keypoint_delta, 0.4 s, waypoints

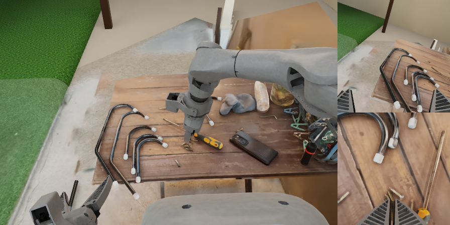R 48 727 689, -11 98 19, 34 -14 93, 4. L -232 621 421, -4 39 92, 94 -30 16, 119. Camera 769, -2 65 76, 100 3 0

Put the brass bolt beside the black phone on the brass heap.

R492510500501498503498500494 L500500500496501499504499501
